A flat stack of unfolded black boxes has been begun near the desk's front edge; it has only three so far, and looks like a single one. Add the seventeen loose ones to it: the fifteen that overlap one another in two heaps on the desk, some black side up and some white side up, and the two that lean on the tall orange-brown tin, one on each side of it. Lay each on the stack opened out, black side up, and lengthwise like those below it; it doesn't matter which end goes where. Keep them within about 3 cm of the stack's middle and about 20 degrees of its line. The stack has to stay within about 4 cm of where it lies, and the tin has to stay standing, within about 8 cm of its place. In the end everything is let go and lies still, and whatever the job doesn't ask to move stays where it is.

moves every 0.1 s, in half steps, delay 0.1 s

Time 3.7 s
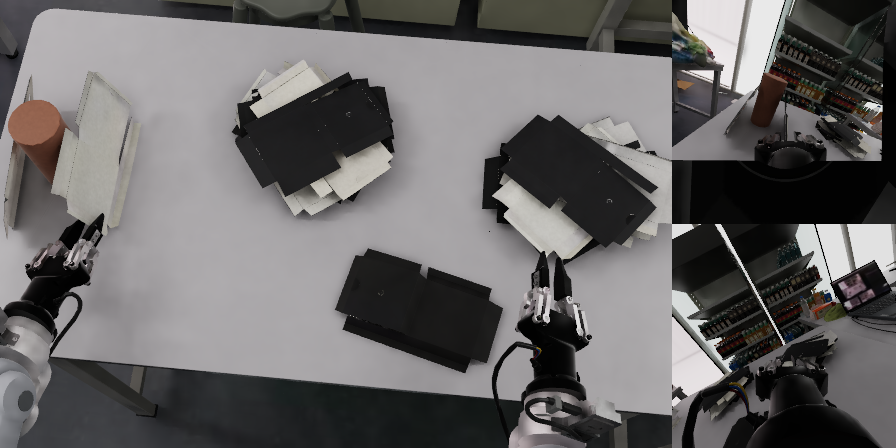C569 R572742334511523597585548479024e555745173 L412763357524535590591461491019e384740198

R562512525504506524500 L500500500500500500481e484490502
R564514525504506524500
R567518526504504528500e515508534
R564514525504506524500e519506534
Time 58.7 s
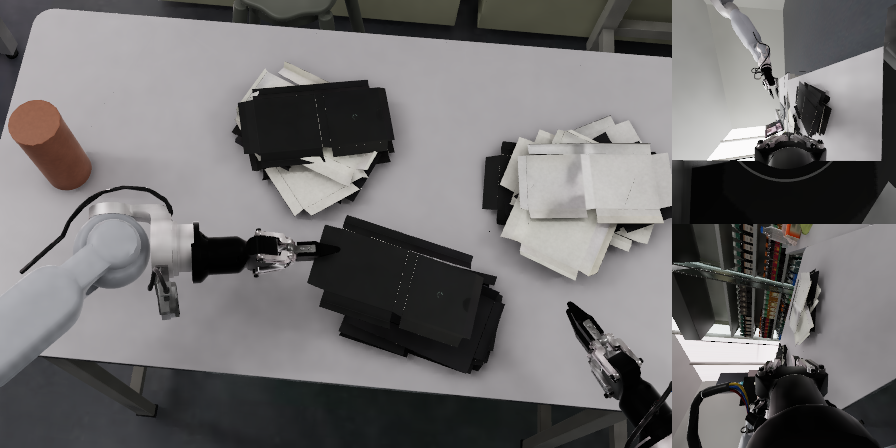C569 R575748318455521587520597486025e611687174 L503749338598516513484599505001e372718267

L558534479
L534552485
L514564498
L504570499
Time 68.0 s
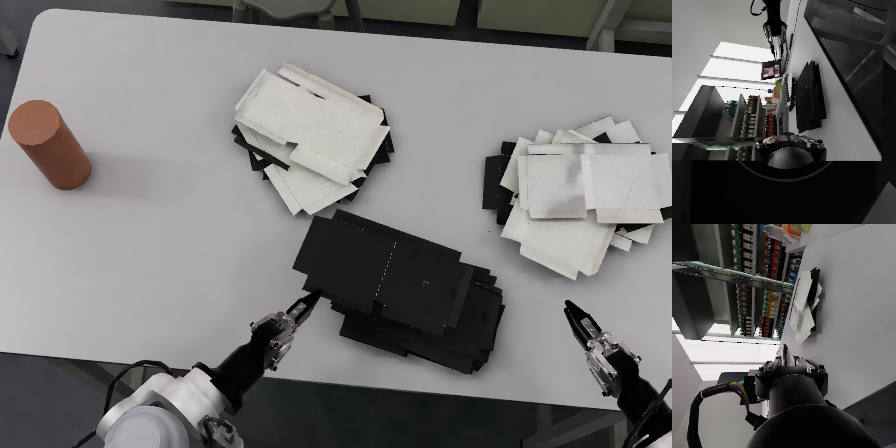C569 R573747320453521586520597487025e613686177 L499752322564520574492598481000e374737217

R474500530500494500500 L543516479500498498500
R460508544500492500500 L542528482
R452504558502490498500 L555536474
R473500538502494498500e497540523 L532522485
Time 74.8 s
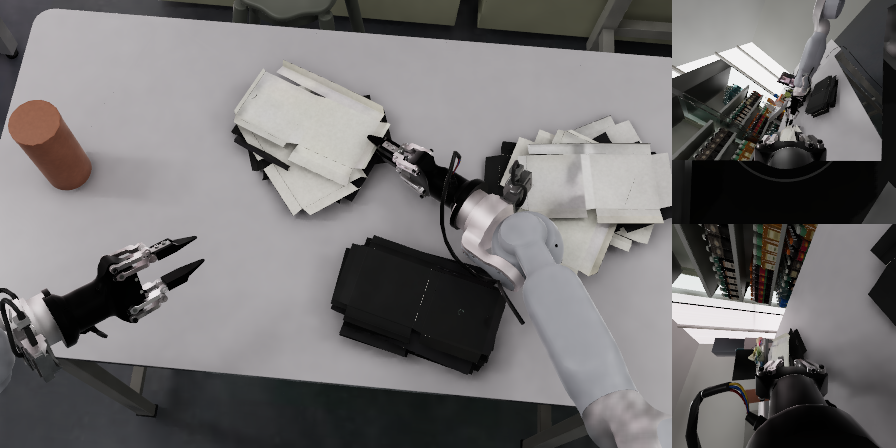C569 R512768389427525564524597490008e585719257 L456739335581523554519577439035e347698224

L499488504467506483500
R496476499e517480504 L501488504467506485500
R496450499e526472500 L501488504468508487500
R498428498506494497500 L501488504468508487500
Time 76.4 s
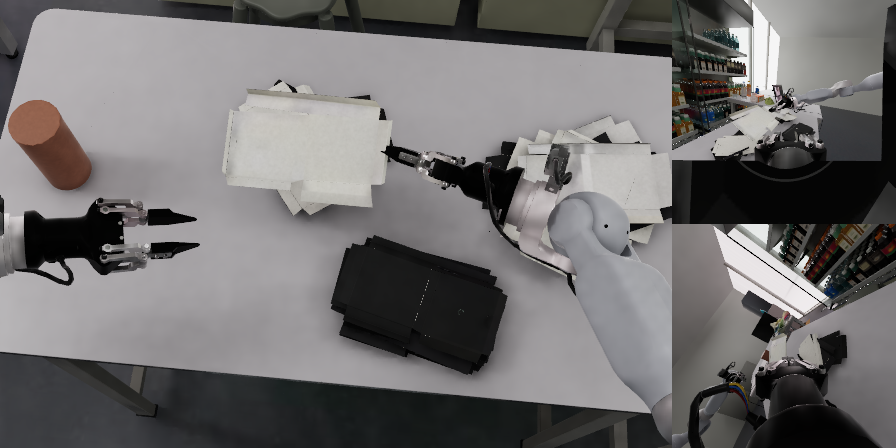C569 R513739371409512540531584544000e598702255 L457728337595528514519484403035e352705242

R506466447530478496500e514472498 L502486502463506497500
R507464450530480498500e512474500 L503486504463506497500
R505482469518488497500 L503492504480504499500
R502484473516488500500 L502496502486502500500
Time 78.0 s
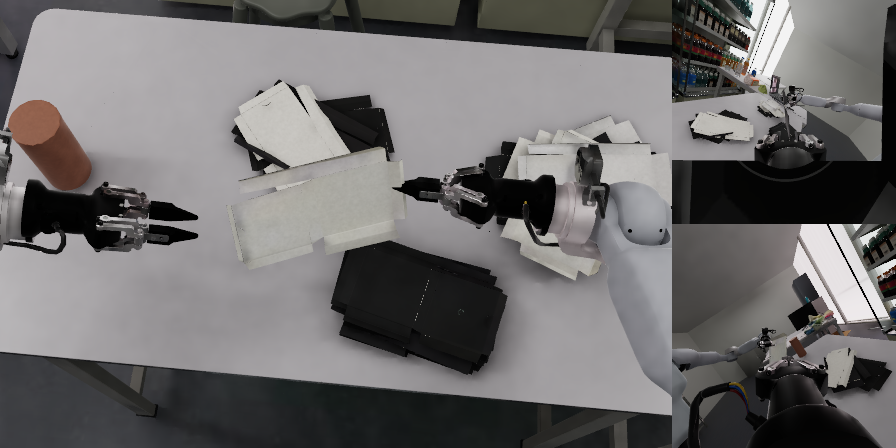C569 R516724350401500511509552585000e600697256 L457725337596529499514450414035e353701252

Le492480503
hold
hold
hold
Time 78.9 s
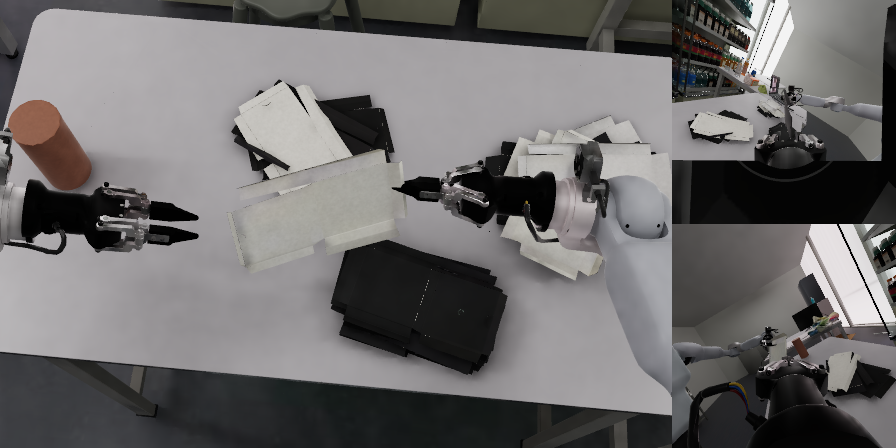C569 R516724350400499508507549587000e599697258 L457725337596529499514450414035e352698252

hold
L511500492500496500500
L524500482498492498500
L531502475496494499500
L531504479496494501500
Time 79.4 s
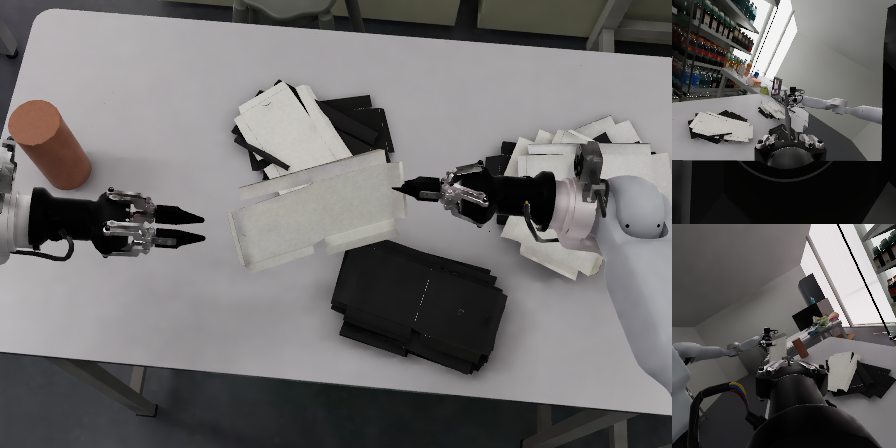C569 R516724350400499508507549587000e599697258 L460725335596529502517449416035e351697250

L530504487496492501500e493484491
L529506490496492501500e493484495
L533512493
L540512496
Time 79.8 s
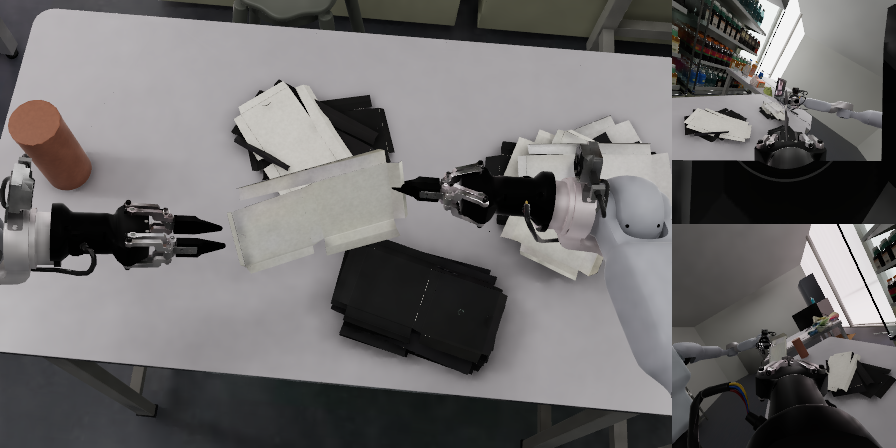C569 R516724350400499508507549587001e599697258 L466727334595529508523447418035e350696249

L538510498500502500493
L534510499500502500493
L520504501500500500466
L510502499500500498470e501496506
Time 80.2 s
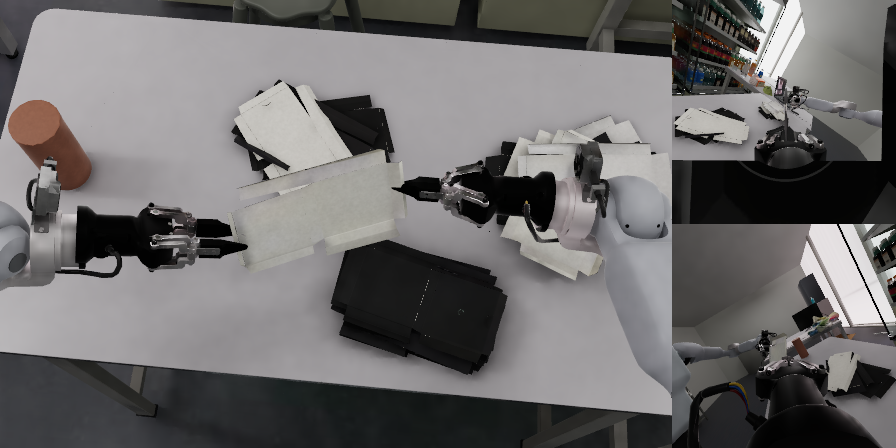C569 R516724350400499508507549587001e599697258 L472728334595530507523447418025e352699251

L502500500500500498481e499492504
hold
hold
hold
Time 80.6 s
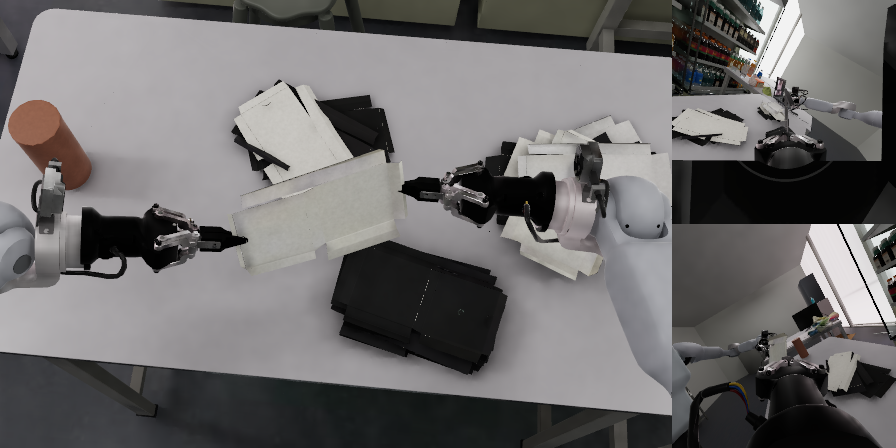C569 R516724350400499508507549587000e599697258 L473728334596529507522447418001e352699251

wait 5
R500500500500500500526
R500500500500500500526
R500500500500500500521
R500500500500500500506
hold
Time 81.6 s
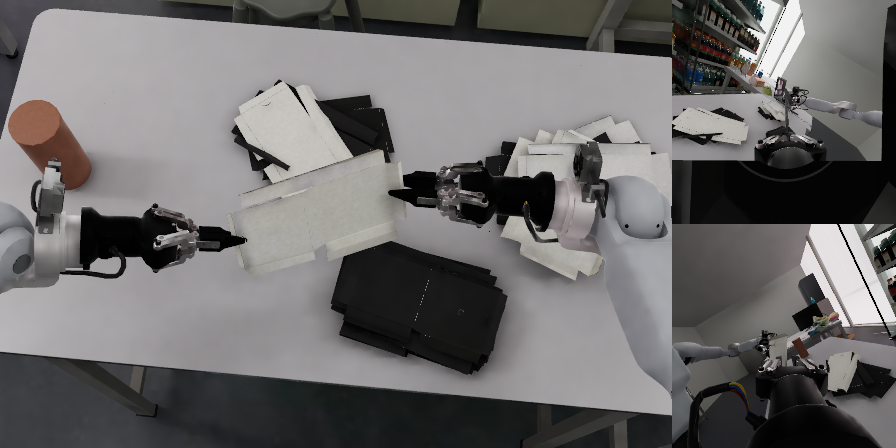C569 R516724350400499508507549587025e599697258 L473729334595529507522447418001e352699251

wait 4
R527500504
R554498508
R563494515498506498500
R552488512497508496500
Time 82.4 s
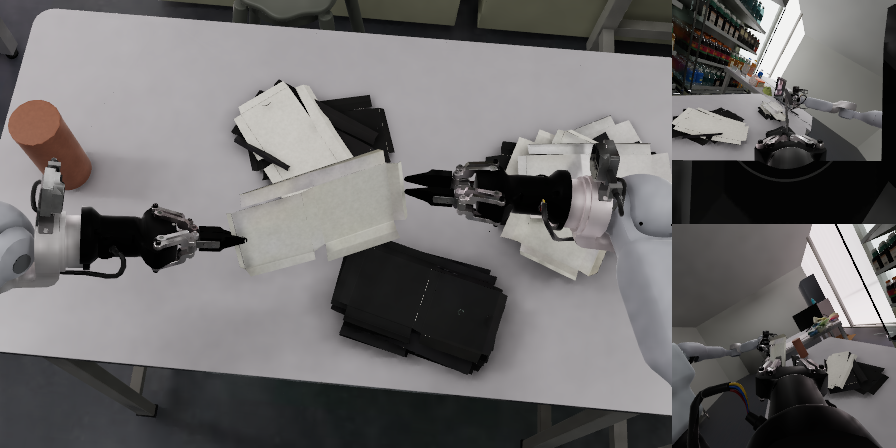C569 R524723351400499509507549587025e600697256 L473728334595529507522447418001e352698251

R537500507491520497500 L502500500514502502500e496486501
R523512505485532496500 L504502499529502502500e494486499
R515524490482534499500 L504504499536502501500
R514520488482532501500 L506508501536500499500
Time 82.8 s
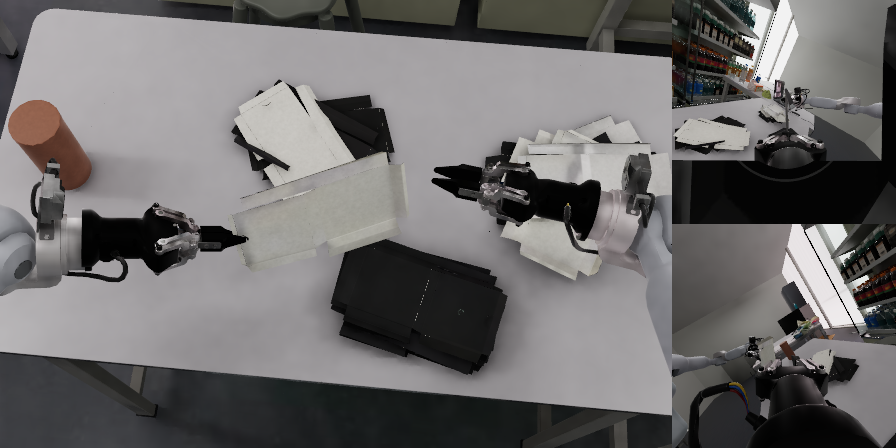C569 R531725354405503530526556579025e607694246 L474728334596527511521462410001e351697251

R521520489482532501500 L509512503536498499500
R525520490482532501500 L510512500536496497500
R527522490482532503500 L512510500536496497500
R529522492484534504500e520494432 L514512500536498497500
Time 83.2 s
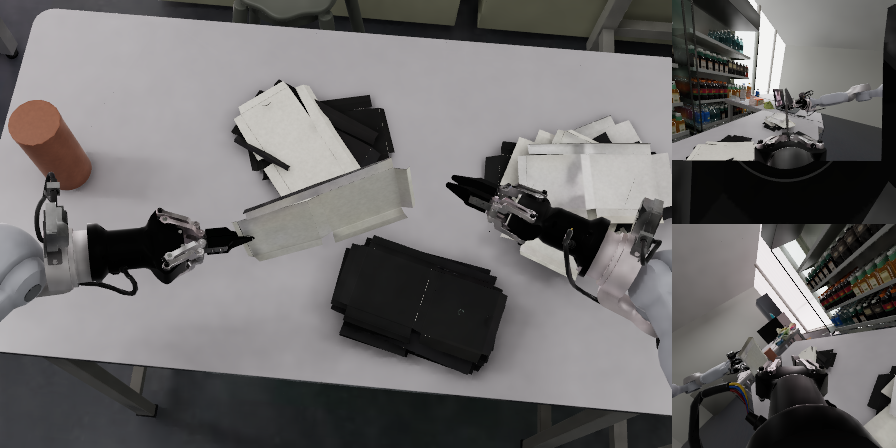C569 R537729354413507549542564564025e613692233 L475729335596522519522485404001e351698249

R533524491484534504500e517494437 L516510502536498495500
R533524489483534507500 L517512504536498495500
R533524491483534507500 L515514506536496499500
R531524491483532507500 L515512508536496499500
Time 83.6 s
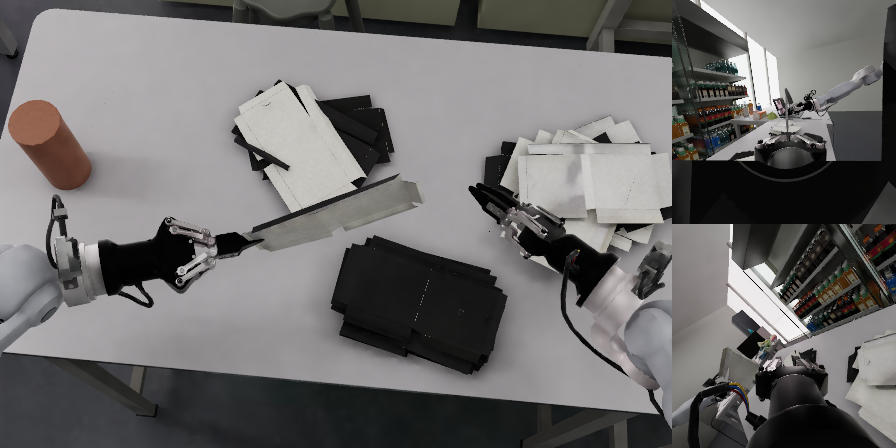C569 R545733354429512569554572544025e617690221 L478730335596513525523511403001e352702249

R531522493485532508500 L517510506536498501500
R531522493485534510500 L515512506537496503500
R531526491485534510500 L515512508537496505500e516534496
R531526491487534510500 L517512506535498505500e518536495
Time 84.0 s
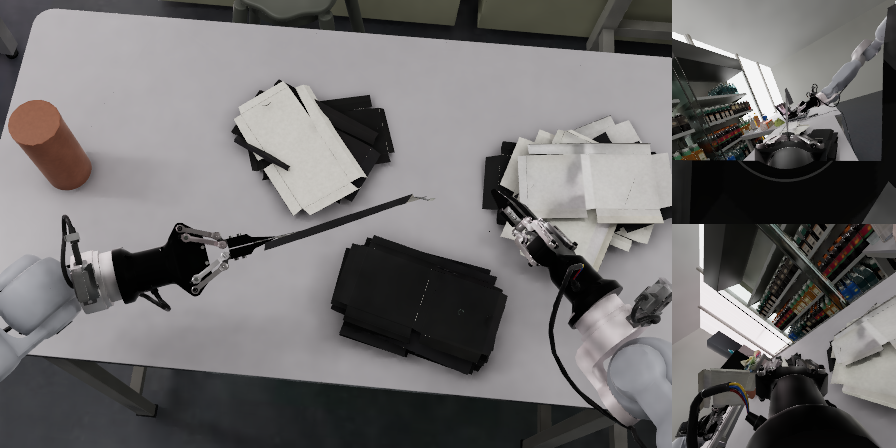C569 R554738354448516584558579521025e618687215 L482732336595507529524538411001e355706249

R531526493488534512500 L516506510535500507500
R529526494486534512500 L514506510536500511500
R531526493488534512500 L514504512536500513500
R532522495490534514500 L516502510534502513500
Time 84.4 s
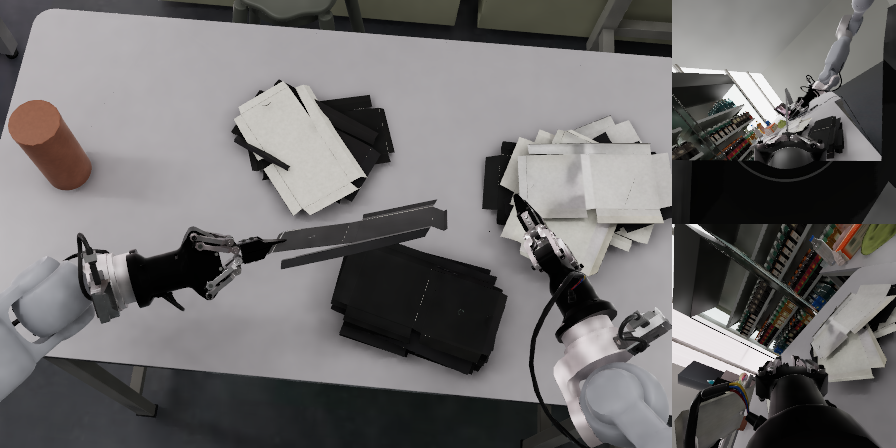C569 R562743353470520593554584499025e618687213 L485735336595506530520561423001e357712249

R530526496490534514500 L516502510534504513500
R526524496492534515500 L514502512535506515500e518522509
R526524496492534515500e488540504 L514502512533506515500
R528524498492534515500e486546504 L514500512533508515500
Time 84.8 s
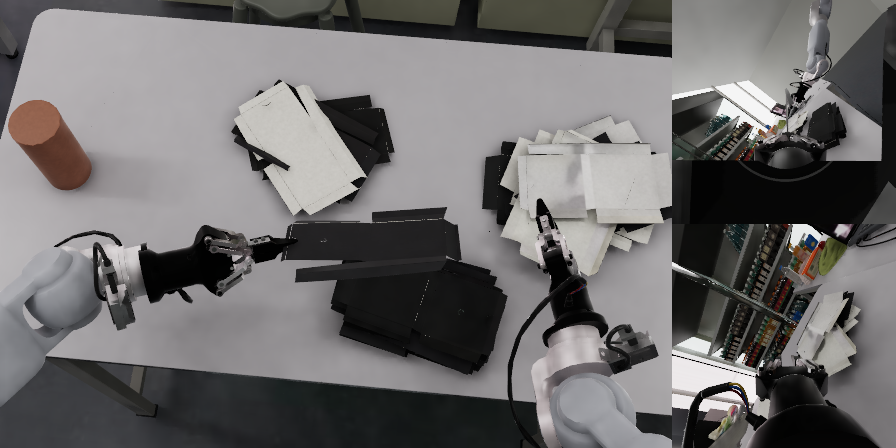C569 R571748353496525597542588478025e617692214 L489737337596511527507581442001e360715251

R528524498494534517500 L514502510533510515500
R526524498494534517500 L514500514535510515500
R520524497496534515500 L514502512534512513500
R516522498496536517500e409672447 L514500510532512511500
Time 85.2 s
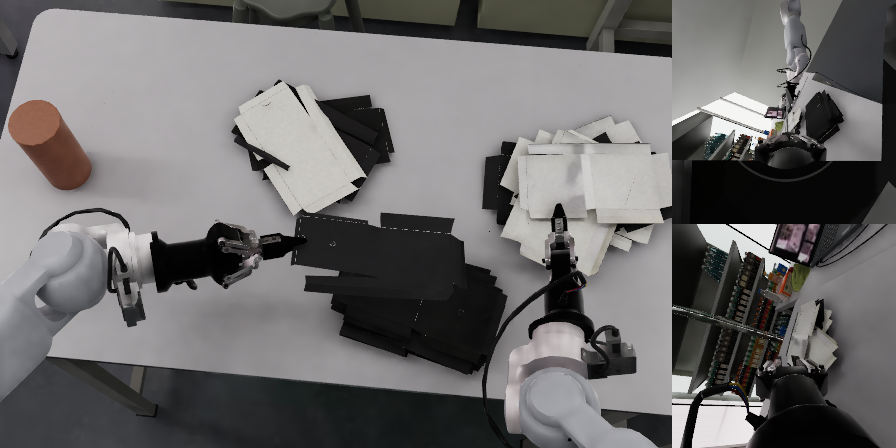C569 R577751354517528594527591468025e610706214 L492739337596516521493593464001e363717254

R527536490497542521500e378686443 L510502513532512511500
R532540487497542521500 L510500511534514509500
R519540491498528514500 L506498511529512506500e506490525
R508530499499516508500e428562491 L503498510521508503500e499480522
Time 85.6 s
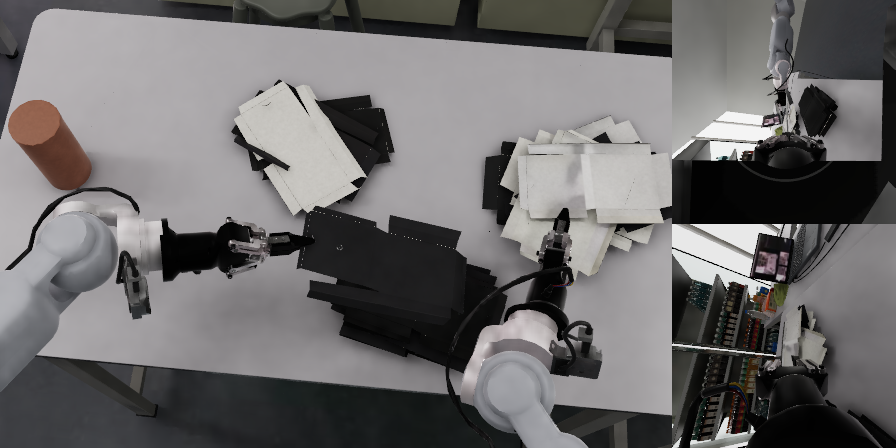C569 R580756353534532588509592462025e593731208 L494740338597519516484597484001e366719258

R508528497499510504500e440546491 L501504504515506504500
R504526497499508504500 L501504504512504502500
R504522497498506502500 L501502504510504500500
R502512500e456528490 L501498504506502501500e492474517
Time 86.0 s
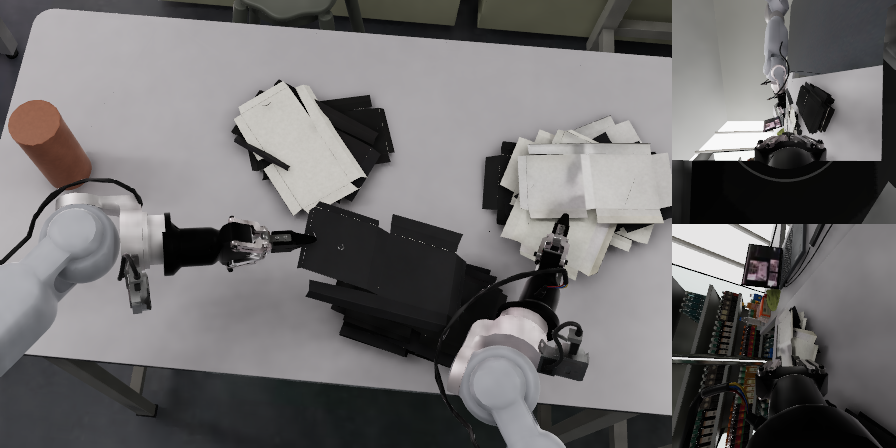C569 R581761352540534585503592462025e582740207 L494741338597519514481598495001e366716261

R498504500e449532485 L501502506510502500500e491468522
R501508496 L499512504514504502500
R504504497 L500518502514506502500
Re460520490 L501510504508504501500
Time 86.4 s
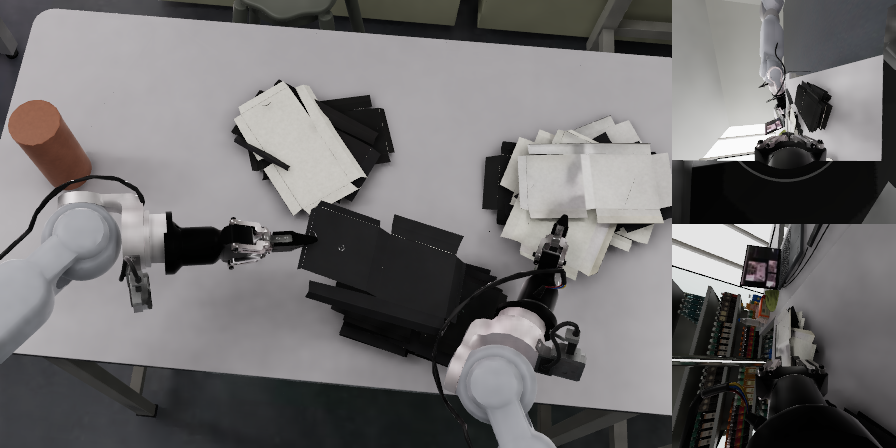C569 R581762352540534585503592462025e575744205 L494742338597519512480598505001e365713263

Re460520490 L503502504e496482513
R499508496 L501498504e494478513
hold
hold
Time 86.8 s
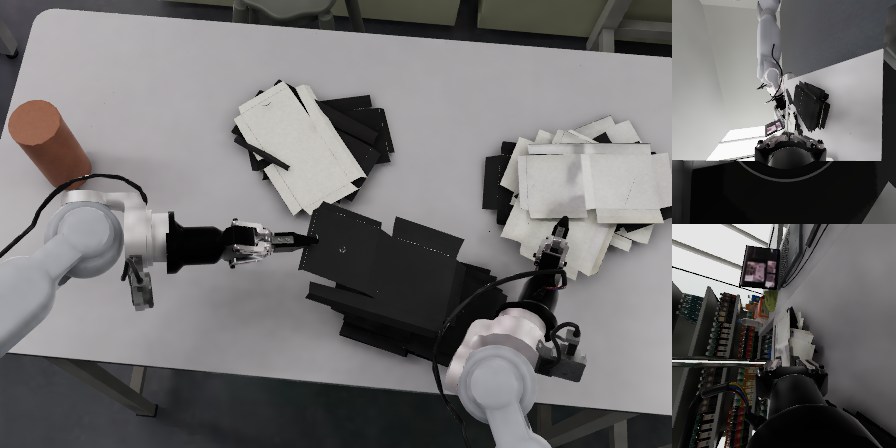C569 R581762352540535585502592461025e572746204 L495743338598519511480598506001e366712265

L499498504
hold
hold
hold
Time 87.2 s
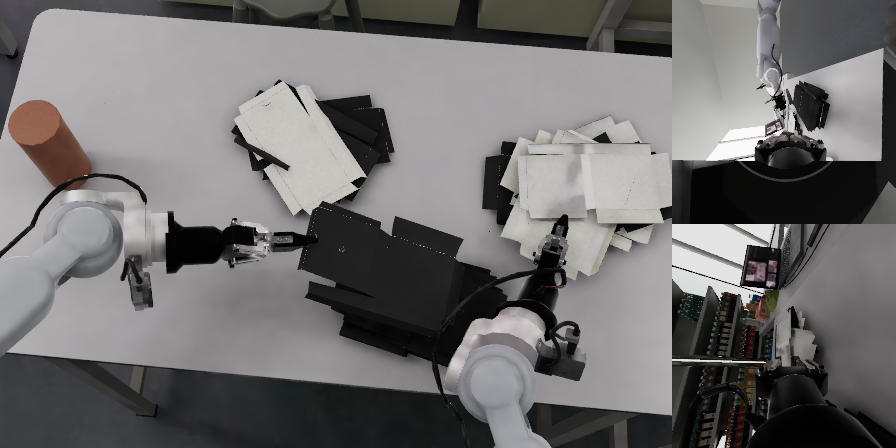C569 R581762352540534585503592462025e572746204 L495743338598519512480598506001e365712265

hold
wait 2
R505506503502500502500
R509512509
R511520508503500504500e455520495
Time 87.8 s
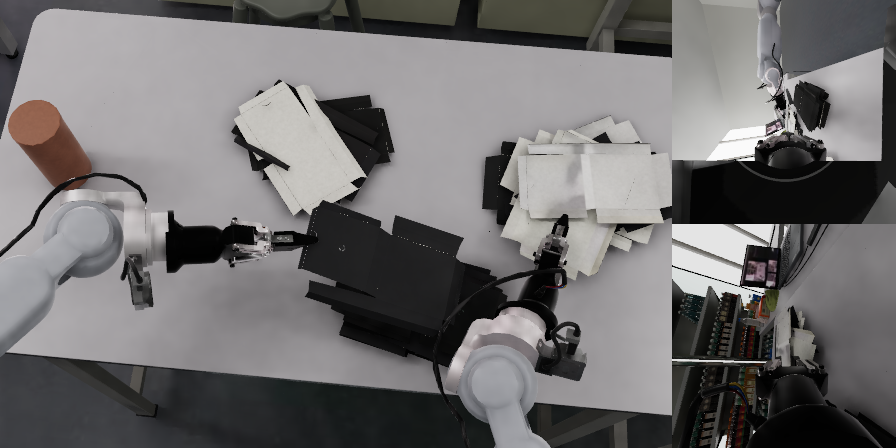C569 R582763353540534585502593462025e569747204 L495743338598519512481598506001e365711265

R510518511e445524494 Le492474513
R517516518 Le490468516
R521504531
R518496538
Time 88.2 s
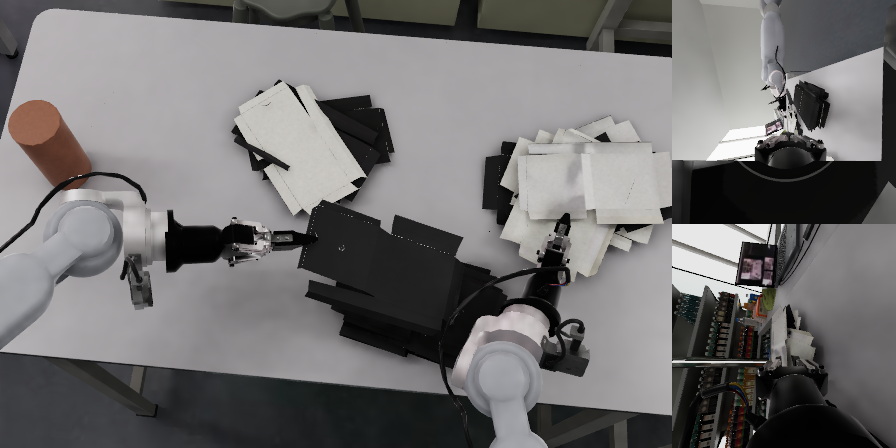C569 R584766356539534585501593463025e564750204 L494743339598519512480598506001e365708267

R515494534e478508530
R509496519500500502475e478508515 Le494476513
R505496507500500502475 Le494476511
R503496504502500500484
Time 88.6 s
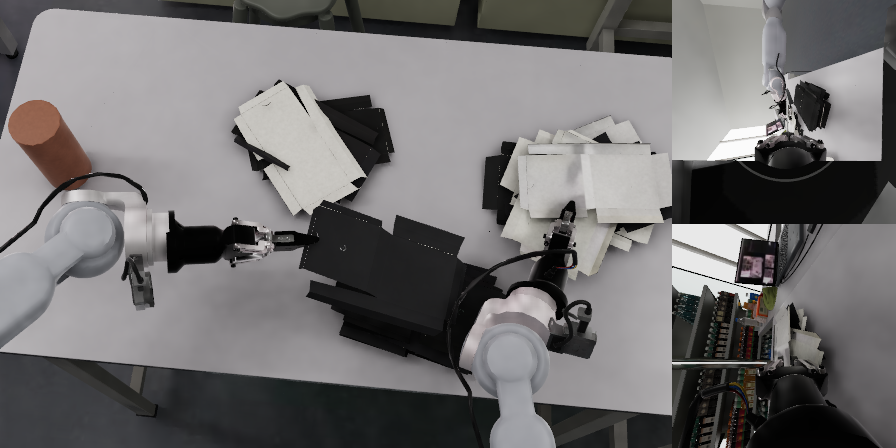C569 R586766361539534585501593463009e561751209 L495743338598519512481598506001e364707268

R500496502
hold
hold
L527508490499500496500
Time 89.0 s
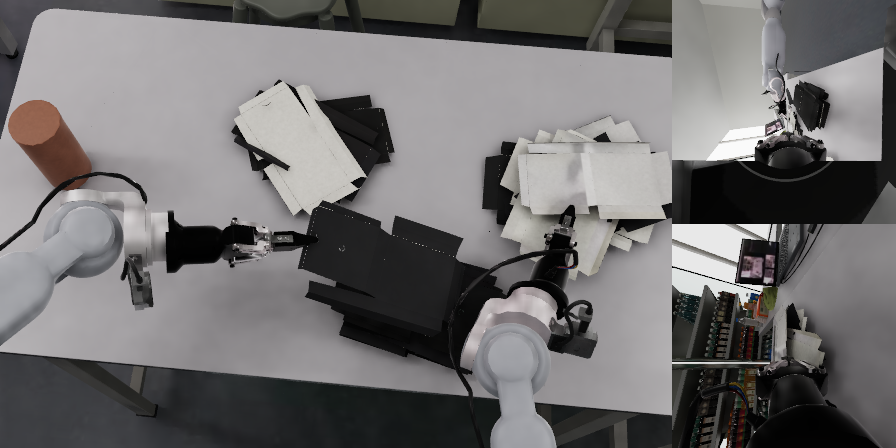C569 R586766361539534586501593463001e561751209 L495743338598519512480598506001e364706268

L554518480497502492500
L545518475497504494500
R500478502 L539528480497502496500
R500456500 L546536483499502494500e525514520
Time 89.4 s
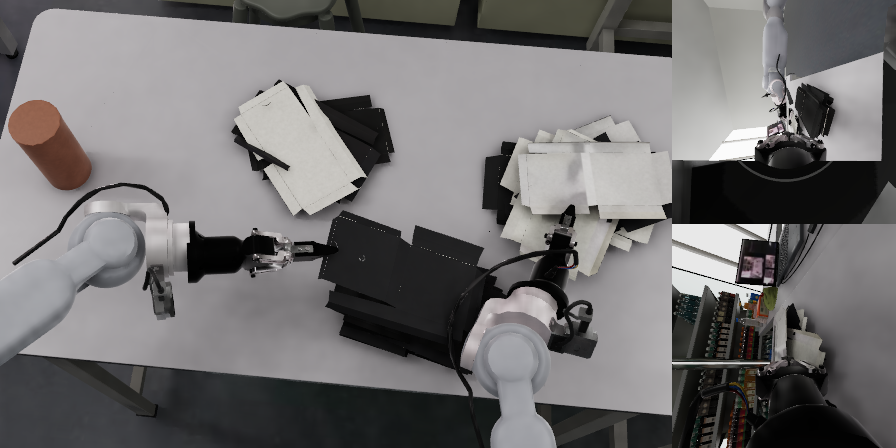C569 R586766361539534586500593463001e562751209 L502746336598515512484599506001e368710270

R500450502 L549538476497504494500e528512524
R500444502499494492500e511496504 L522552487
R500438500494488487500e525490502 L506560497
R502444498495482479500 L500564498
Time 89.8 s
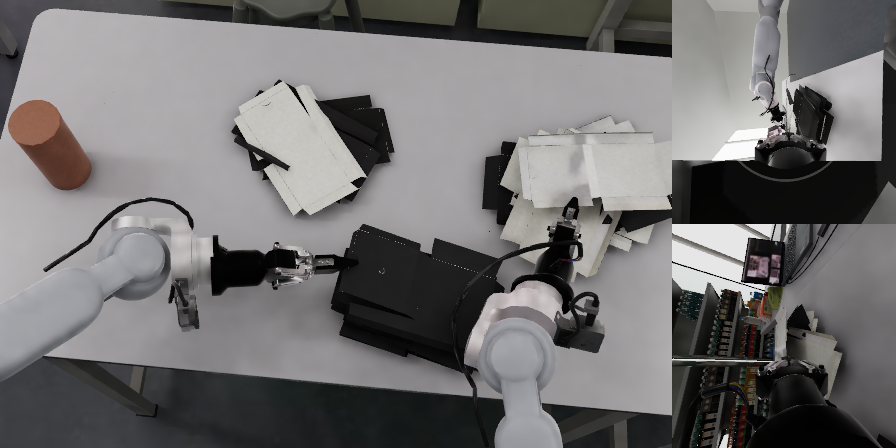C569 R585757361537535586504592461001e564750209 L508753333599512510487599505001e372712273

R499462496496476472500 L502556498
R494486489494472471500 L500532500498500500530e508496513
R492492487494472471500 L502516498498500500530e502488514
R492492485496472470500 L498504498500500502524
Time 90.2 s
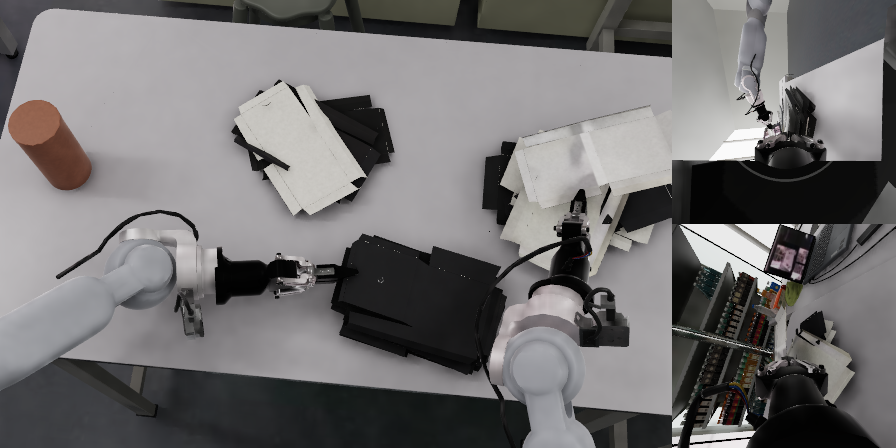C569 R585750360527531591531587461001e576744205 L508761333599512510487599504022e374714274

R490492485498472470500 L494502501500500502507
R489492483500474470500 L470502504
R489492481501474469500 L447502510
R485494478503474467500 L440496517502494502495e469466493
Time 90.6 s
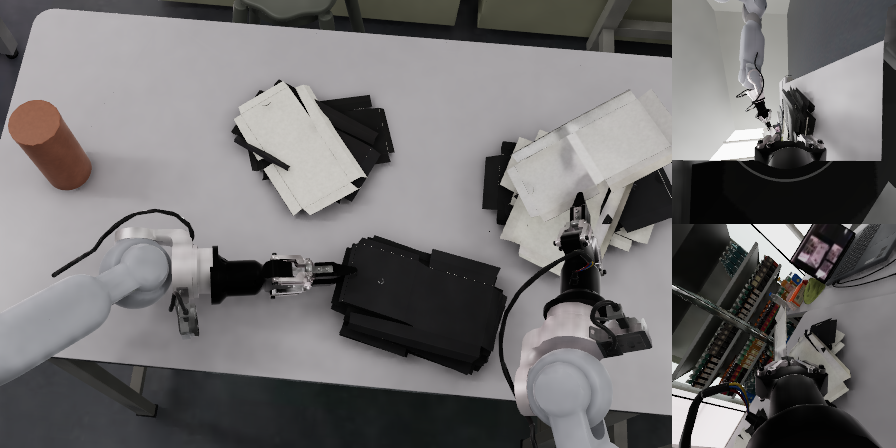C569 R583746357515526596555578471001e586736198 L503761334599513509487599504029e372711273

R486494476503474467500 L450486518502488502495e464462489
R482496474503474469500 L464490517503478504500
R484494474505476469500 L469504525503466506500
R484492472507478467500 L468510529503462506500
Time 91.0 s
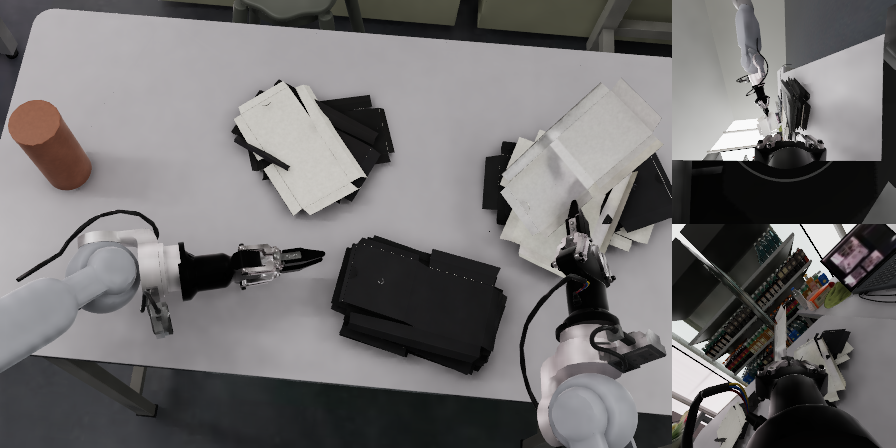C569 R580744353504520598573566484001e594729192 L495760339596514523484599504025e366707270

R486492472509480466500 L463508536503462506500
R483492470509480468500e522464474 L458506543503462506500
R483494470509480466500 L458506543501462506500
R485494470509482466500 L458508543501462506500
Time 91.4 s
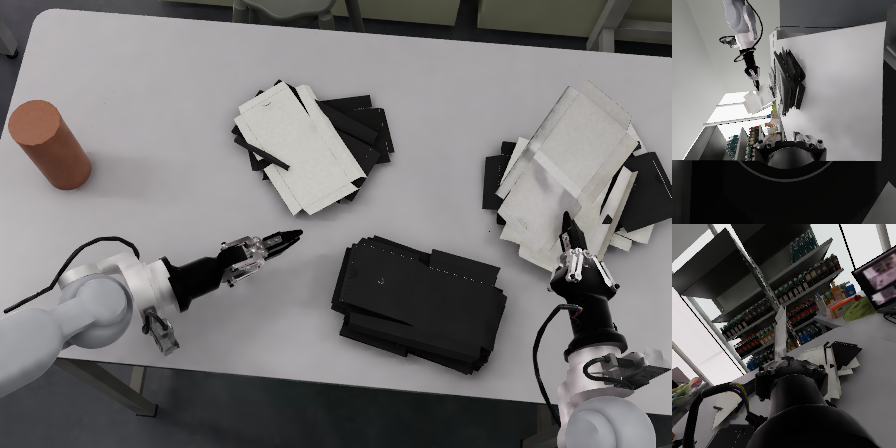C569 R575741347491512599589545503001e600720187 L485762350583518553478598500025e361706263

R486494472509482466500 L458508543501462504500
R483492470511484466500 L461510538499462504500
R485492470511486464500 L467510535499462506500
R481494468509486464500 L483520521501470504500
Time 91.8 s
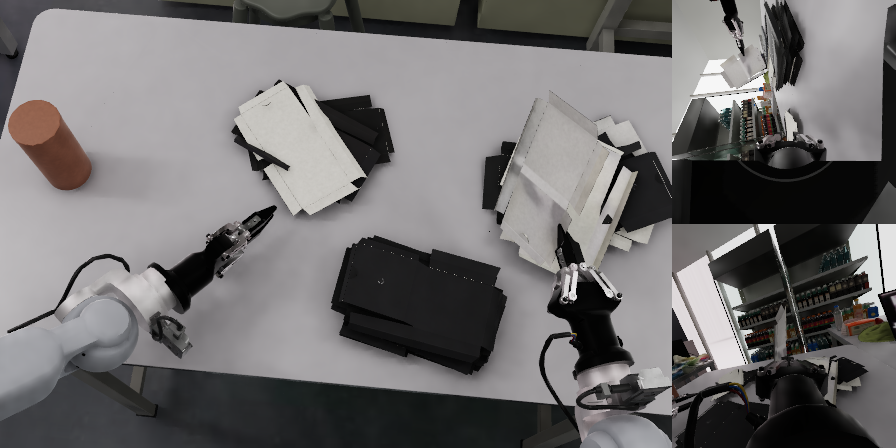C569 R572738342483508598596524515001e604713184 L476764359566521572475597495025e360707261

R479488469511488464500 L497532509500480502500
R479488467510490462500 L502528500498490502500
R479490467509490462500 L502514498e505516491
R477488467507492463500 L502502498e500510490
